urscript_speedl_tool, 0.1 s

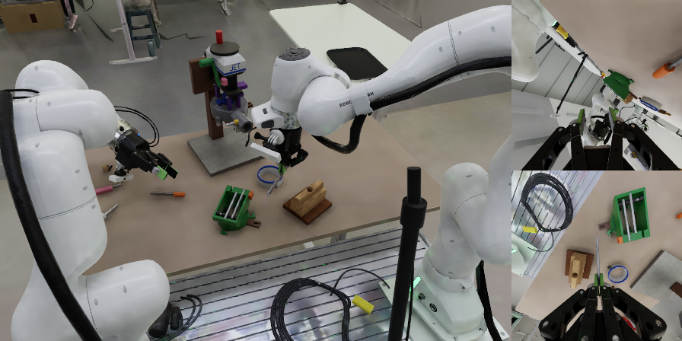R 76 684 779, -3 100 4, -85 -4 52, 5. L -243 693 765, 79 26 -56, 33 60 73, 53. Camera 834, 0 66 75, 100 0 0

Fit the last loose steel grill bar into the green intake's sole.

speedl(in_tool([0.101, 0.104, -0.011, 0.03, -0.13, -0.16]), a=5) # right
rq_move(255) # right
speedl(in_tool([0.000, 0.000, 0.000, 0.00, 0.00, 0.00]), a=5) # left
rq_move(101) # left
